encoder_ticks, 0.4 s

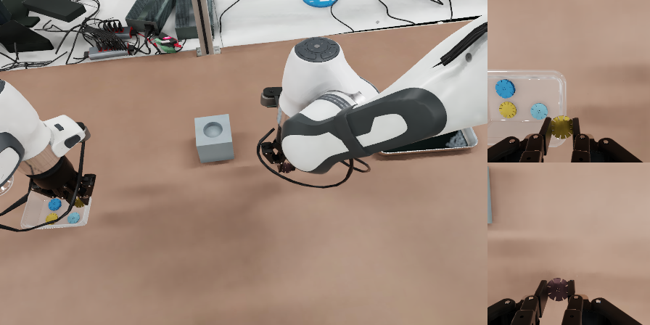R joints 29 25 7 -118 0 147 35, 481 -162 74, 0 7 -100, 3 -100 -7, 28. L joints -12 12 -12 -137 7 147 -26, 451 326 82, -1 2 -100, -6 -100 -2, 28. Camera 57 -42 799, 52 -2 -85, -11 -99 -4
2375,2329,2131,703,2048,3717,2441,28,1907,2181,1908,491,2126,3719,1751,28

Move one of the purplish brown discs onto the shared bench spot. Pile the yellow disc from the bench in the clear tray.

2489,2431,2118,841,2002,3664,2585,28,1997,2154,1954,411,2093,3787,1925,8
